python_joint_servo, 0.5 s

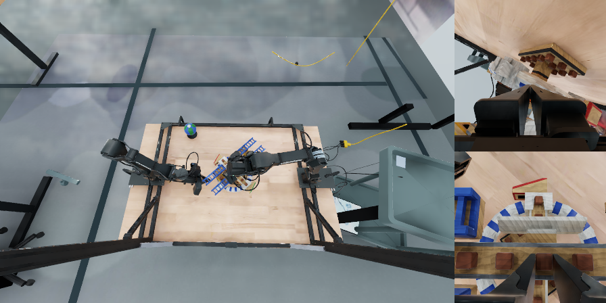R joints 9 111 105 -66 24 50, 7 -16 205, 36 35 -87, 69 -72 0, 13. L joints -12 73 13 31 -14 -38, -38 134 92, 3 -88 -47, 85 27 -45, 0. Camera -290 22 1046, 41 1 -91, 2 -100 0
right.servo_j([0.151, 1.942, 1.839, -1.144, 0.425, 0.877])
right.gripper.move(0.013)
left.servo_j([-0.218, 1.274, 0.226, 0.543, -0.237, -0.665])
left.gripper.move(0.000)

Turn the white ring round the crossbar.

right.gripper.move(0.000)
left.servo_j([0.403, 1.190, 0.229, 0.378, 0.501, -0.211])
